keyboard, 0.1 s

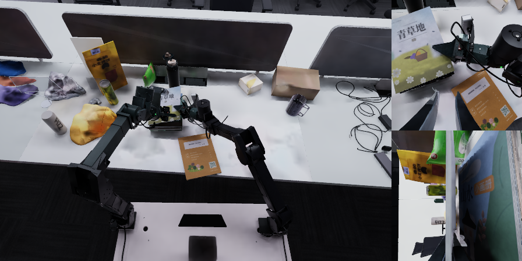R -97 880 702, -84 22 50, 25 97 -1, 5. L -123 746 571, 37 71 60, 92 -19 -34, 22. Camera 978, 1 84 54, 100 -1 0

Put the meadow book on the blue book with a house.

R> f1 x5 L> x1
